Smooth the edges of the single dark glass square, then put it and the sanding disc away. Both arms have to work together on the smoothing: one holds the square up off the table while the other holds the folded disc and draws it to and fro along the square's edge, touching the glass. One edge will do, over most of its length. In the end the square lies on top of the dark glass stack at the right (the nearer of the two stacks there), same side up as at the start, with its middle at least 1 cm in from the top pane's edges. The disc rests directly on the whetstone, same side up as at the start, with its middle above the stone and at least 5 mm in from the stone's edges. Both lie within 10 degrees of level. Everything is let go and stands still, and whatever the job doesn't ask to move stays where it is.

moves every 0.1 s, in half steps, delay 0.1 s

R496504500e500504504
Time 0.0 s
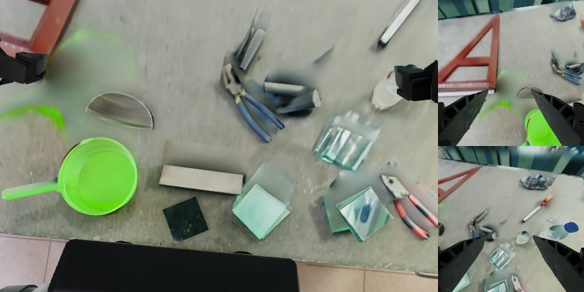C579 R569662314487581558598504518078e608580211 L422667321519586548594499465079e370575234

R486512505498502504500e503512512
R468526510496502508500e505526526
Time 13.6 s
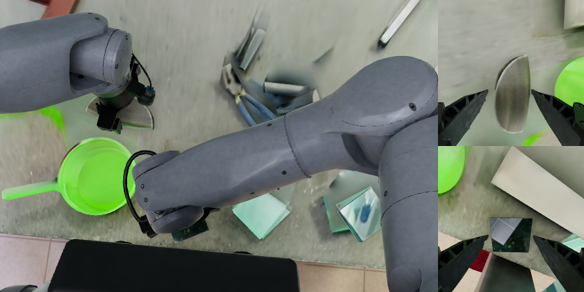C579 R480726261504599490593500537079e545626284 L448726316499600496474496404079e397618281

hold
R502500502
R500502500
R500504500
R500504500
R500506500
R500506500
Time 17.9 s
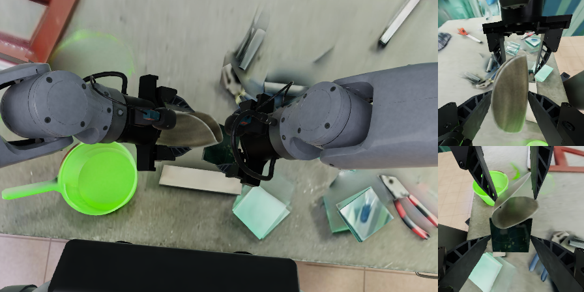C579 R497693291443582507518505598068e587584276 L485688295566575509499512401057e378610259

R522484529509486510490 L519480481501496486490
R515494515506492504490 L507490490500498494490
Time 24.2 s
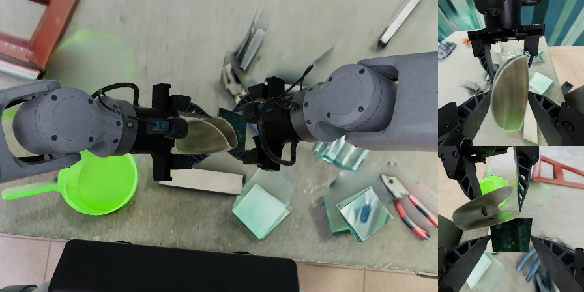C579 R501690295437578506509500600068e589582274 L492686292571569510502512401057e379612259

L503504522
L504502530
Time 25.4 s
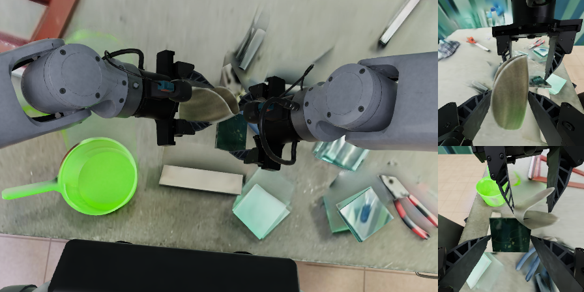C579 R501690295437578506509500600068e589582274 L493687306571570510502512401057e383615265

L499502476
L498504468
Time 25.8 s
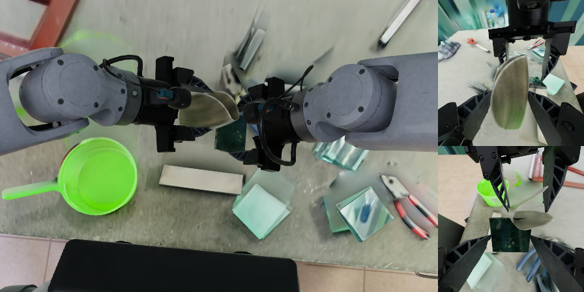C579 R501690295437578505509500600068e589582274 L493686303571569511503513401057e381614263

L498504466
L496504464
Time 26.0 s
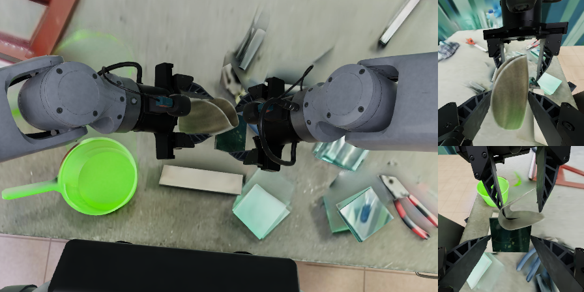C579 R501690295437578505509500600068e589582274 L492686300571569511503513401057e381614262

L496506464
L498506466
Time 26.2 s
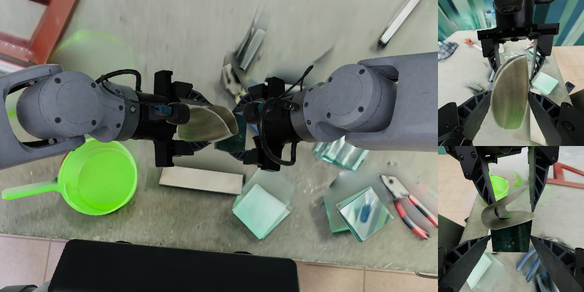C579 R501690295437578506509500600068e589582274 L492686297571569511503513401057e380613261

L499504478
L499504478
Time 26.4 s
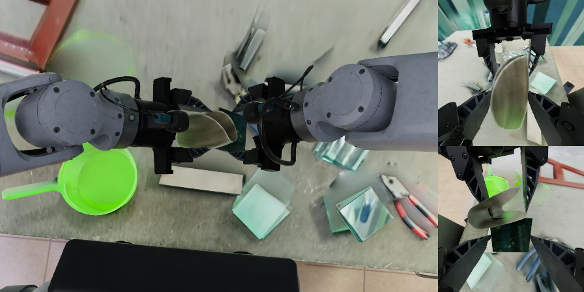C579 R501690295437578506509500600068e589582274 L492687295571569511503513401057e379613260

L499504476
L471476484
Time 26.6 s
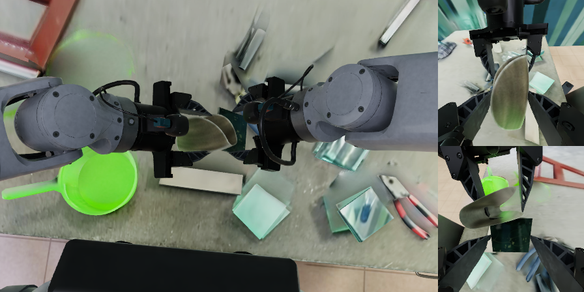C579 R501690295437578506509500600068e589582274 L492687293571569511503513401057e379612259

L444448493
L456460508
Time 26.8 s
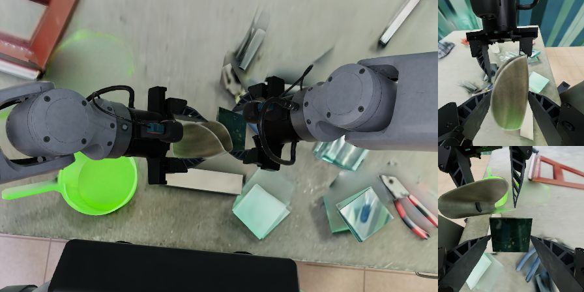C579 R501690295437578506509500600068e589582274 L488683291572569509502511401057e377609257

L486490509
L504504502
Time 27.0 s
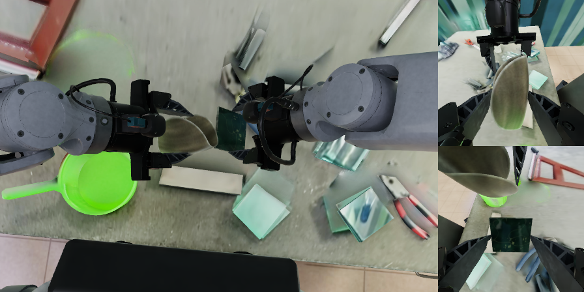C579 R501690295437578506509500600068e589582274 L485680292571569510502512401057e374604254

L504504502
L500500500
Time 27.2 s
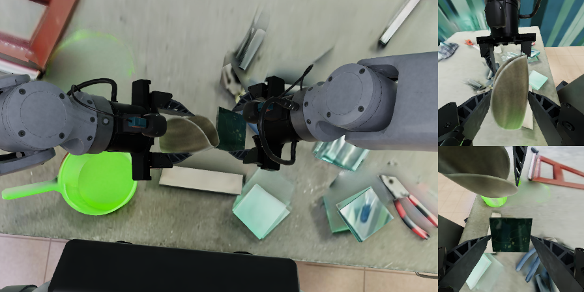C579 R501690295437578506509500600068e589582274 L485680292571569510502512401057e375604254

hold
hold
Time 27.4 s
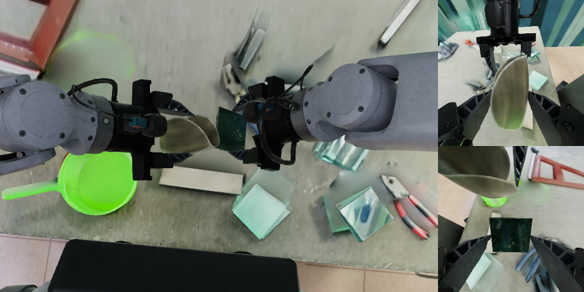C579 R501690295437578506509500600068e589582274 L485680292571569510502512401057e375605254

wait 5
R514510503496510496490e504502496
R557536509491532484490e513506485
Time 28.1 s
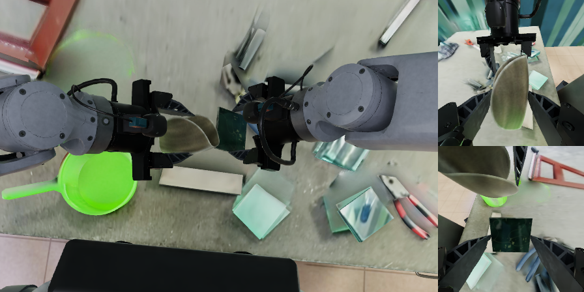C579 R501691296438578506510500599068e590582273 L485680292571569510502512401057e375604254

R614570502482558469490e526510471
R667594467472574455490e536516458
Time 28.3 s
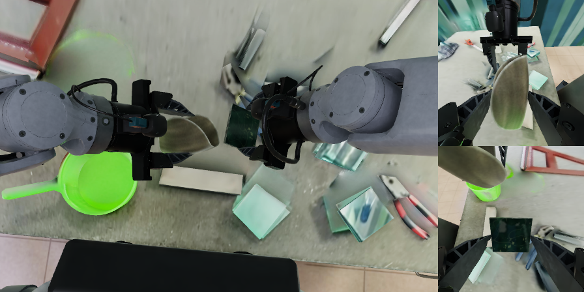C579 R509696297446583512526503597068e591582272 L485680292571569510502512401057e375604254

R702600421465576446490e541518450
R708588373459570442490e539518446
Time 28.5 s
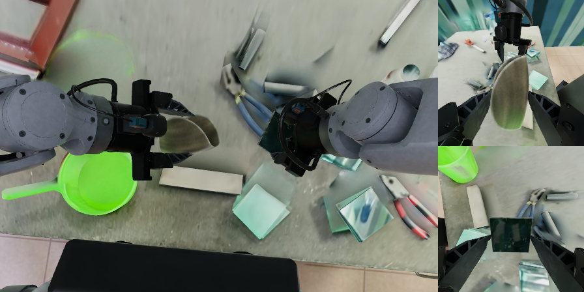C579 R528706293466593515552505585068e594584268 L485680292571569510502512401057e375604254

R684562346457556444490e535516448
R636534351462540456490e528512456
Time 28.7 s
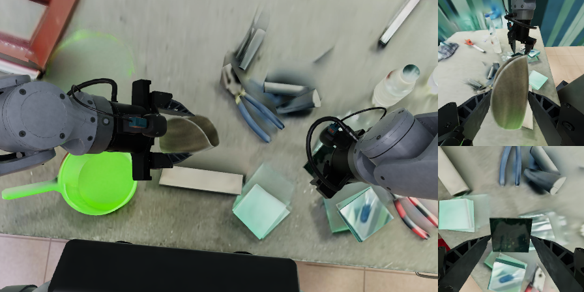C579 R550714280490599506572503570069e598585263 L485680292571569510502512401057e375604254

R577512398475524475490e516508471
R528502454490508493490e507502486
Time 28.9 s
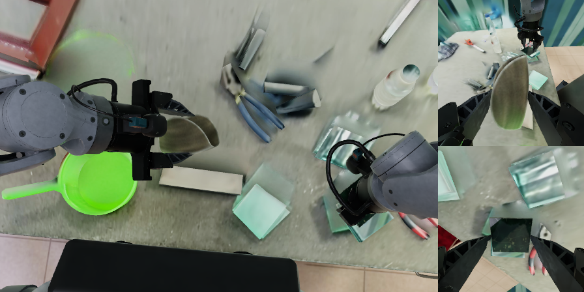C579 R562717266504600494580500560069e600586259 L485680292571569510502512401057e375604254

R504500492
hold
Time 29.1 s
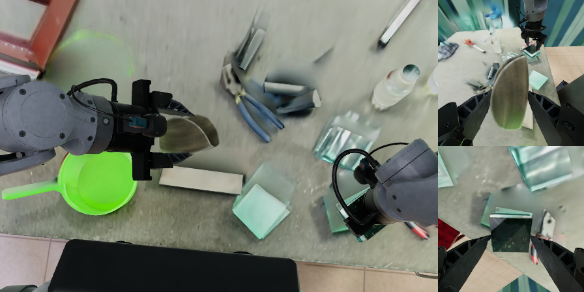C579 R565717263506599491581500559069e601586258 L485680292571569510502512401057e375604254

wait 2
L508502500498500498490e502506506
L524510499492496498490e511518519
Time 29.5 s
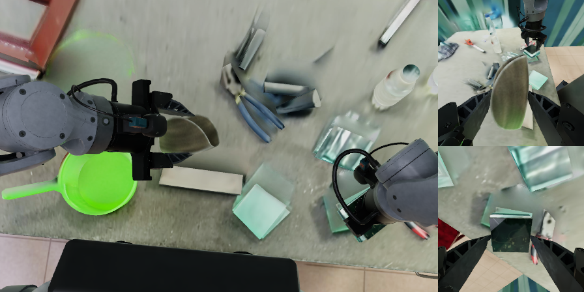C579 R565717263506599491581500559069e601586258 L485680292571569510502512401057e375605255

L546520496484492497490e524534539
L567528486478492499490e539544558
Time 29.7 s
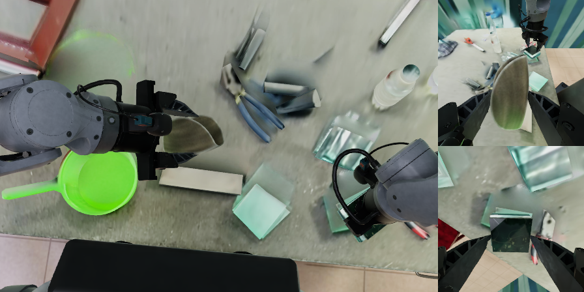C579 R564717263506599491581500559069e601586258 L488682292571569509505508400057e376607257

L579542476474494505490e556548577
L584552460473500513490e573544592
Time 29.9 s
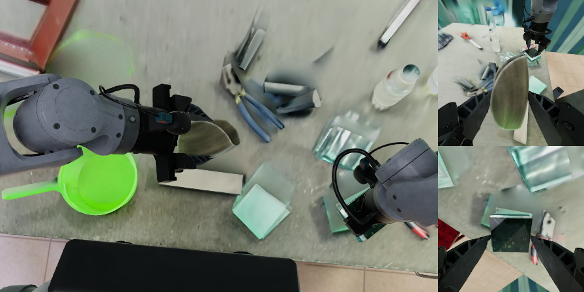C579 R564717263506599491581500559069e601586258 L495685290570571505509499400057e381611263

L573564444475506523490e589532601
L555572435480514533490e604518605
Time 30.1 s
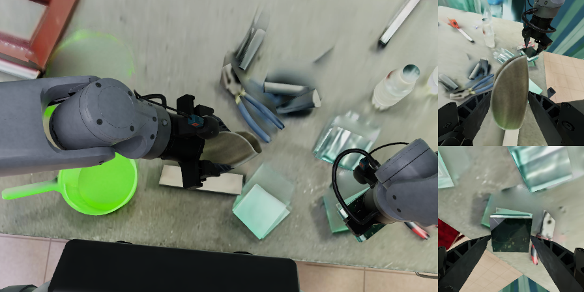C579 R564717263506599491581500559069e601586258 L502692285566575498510489401057e388615273

L523580435486520545490e616500602
L491578448497526554490e625484596
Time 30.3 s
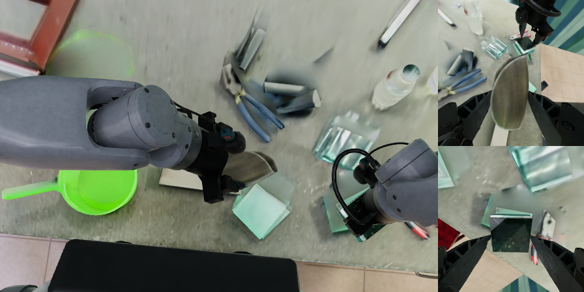C579 R564717263506599491581500559069e601586258 L506700278554583489508483402057e399617283

L462572470507530558490e627470583
L444560497515528557490e620460566
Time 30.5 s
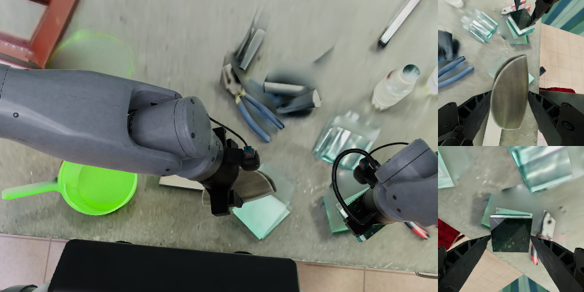C579 R564717263506599491581500559069e601586258 L503708273535593485502483402056e411615292

L431546520519526553490e609456550
L436528535518524545490e592458535
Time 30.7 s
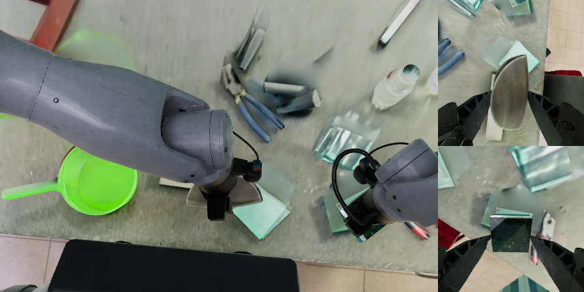C579 R564717263506599491581500559069e601586258 L496714273514598487496488401056e422611298

L446514539518518535490e569466522
L469506528513510521490e543478512
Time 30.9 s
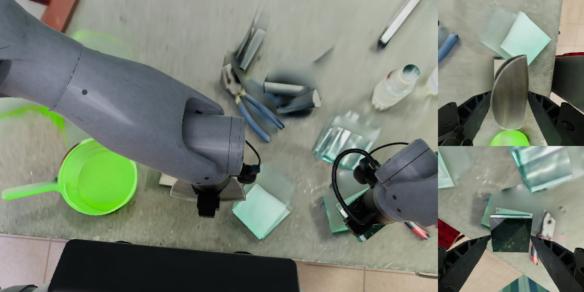C579 R564717263506599491581500559069e601586258 L489716277498600493490493401056e431607301

L489502511504504508490e520492505
hold
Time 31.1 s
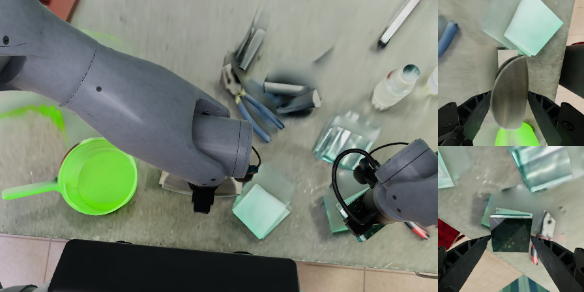C579 R564717263506599491581500559069e601586258 L487716279491600497488496401056e434605302

hold
hold
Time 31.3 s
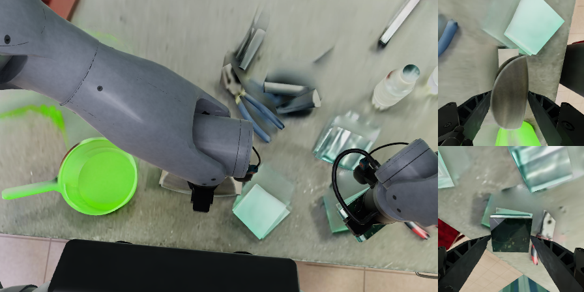C579 R564717263506599491581500559069e601586258 L486716279491600497487496401056e435605302

hold
R500502500 L502504500
R500504500 L502506500
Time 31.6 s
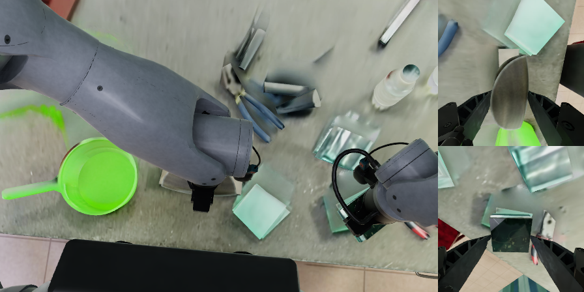C579 R564717263506599491581501559069e601587258 L487717279491600497487496401056e435605302

R502506500 L502508500e530478506
R502506502 L500508498e538470508
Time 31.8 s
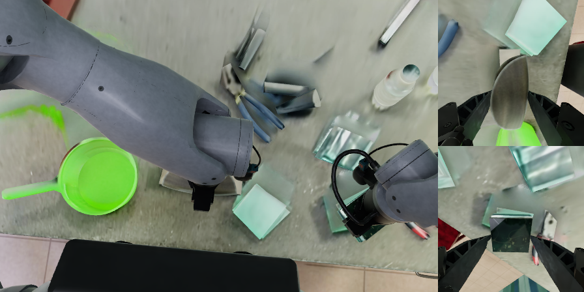C579 R564718263505599491581501558069e601587258 L487717279492600497488496401056e436604303

R502506502 L496506506
R502508502 L498506502
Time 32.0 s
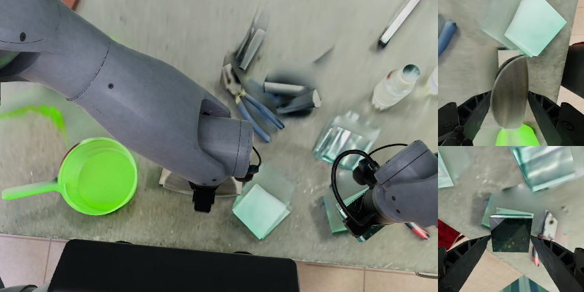C579 R564718263505599491581501558069e601587258 L487718279492600497488496401056e439602303

R502508502 L500506500e532480502
R502506502 L500508498e540472504
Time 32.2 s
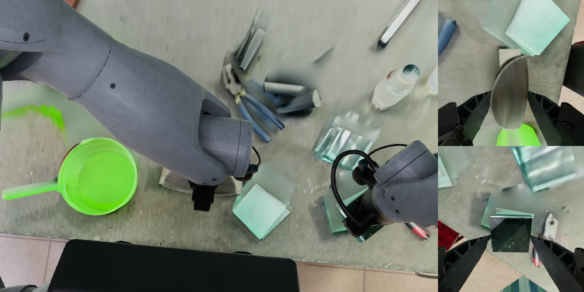C579 R564719263505599491581501558069e601588259 L487719279492600497488496401056e441601304

R502506502 L498504504
R502506502 L498504502
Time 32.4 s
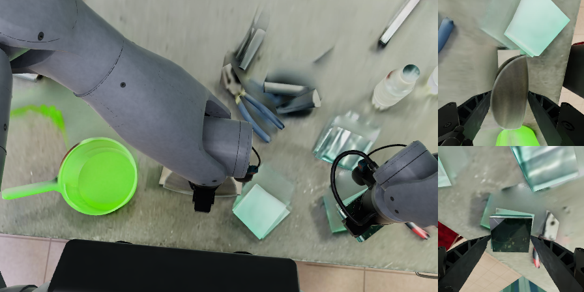C579 R564719263506599491581501558069e600588259 L487719279492600497488496401056e444598304

R502504502 L500504500e526484501
R500504502 L500504498e530480500
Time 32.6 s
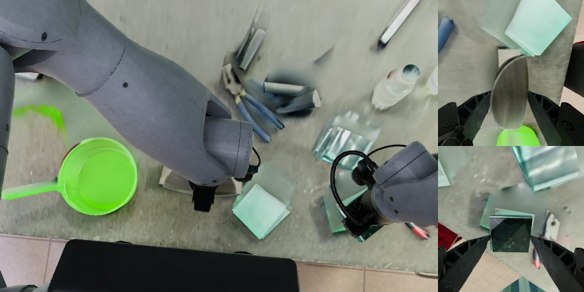C579 R564720263506599491581501558069e600588259 L487720279491600497488496401056e446597304

R500504502 L498502502
R502504502
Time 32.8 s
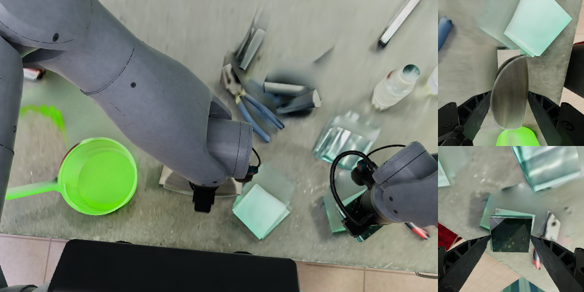C579 R564720263505599491581501558069e600589260 L487720279491600497487496401056e448596304

R502504502
R500500500
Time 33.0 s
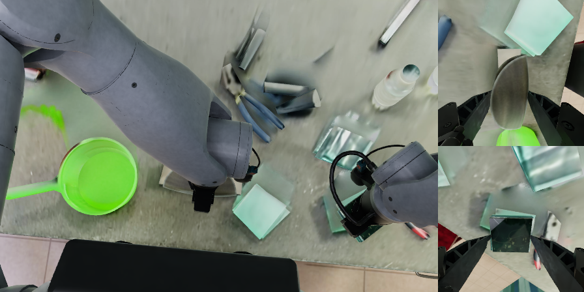C579 R564720263505599491581501559069e600589260 L487720279491600497487496401056e449596304

hold
hold
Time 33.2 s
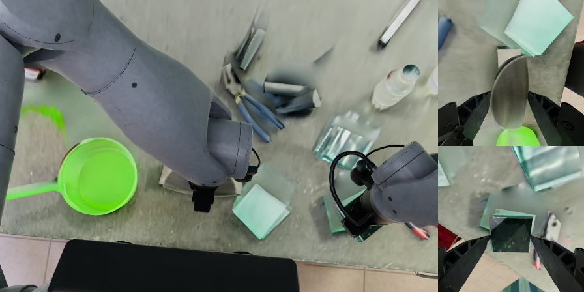C579 R564720263506599491581501559069e600589260 L487720279491600497487496401056e449596304

hold
hold
R500500500500500500514 L500500500500500500523
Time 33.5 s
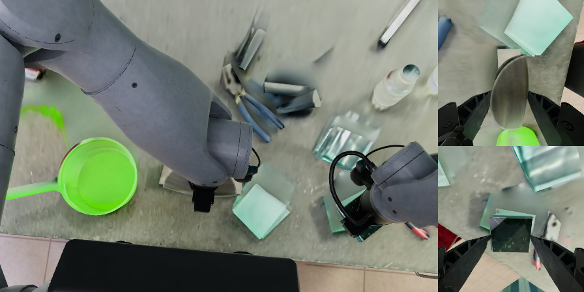C579 R564720263506599491581501559069e600589260 L487720279491600497487496401056e449596304

R500500500500500500511 L500500500500500500523
R500500500500500500509 L500500500500500500518
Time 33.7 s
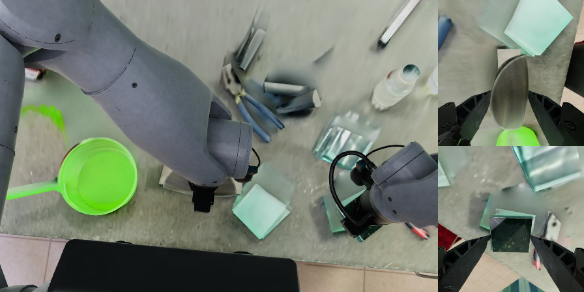C579 R564720263506599491581501558073e600589260 L487720279491600497487496401067e449596304

hold
hold
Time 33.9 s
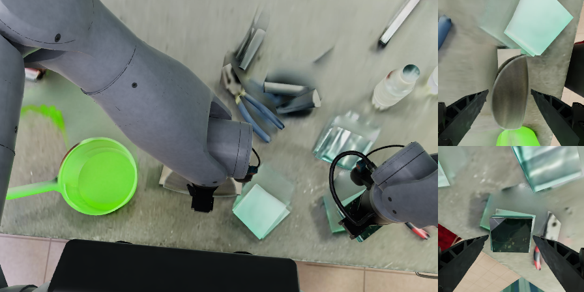C579 R564720263506599491581501558078e600589260 L487720279491600497487496401077e449596304

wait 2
R500480500 L500480500
R500460500 L500460500
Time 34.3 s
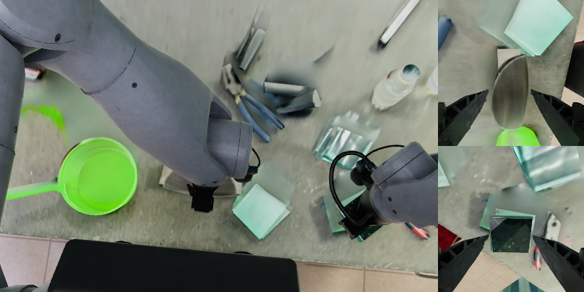C579 R564720263506599491581501559078e600588259 L487720279491600497487496401077e448595304

R506434504 L496432504
R510414505 L490412505e492410500
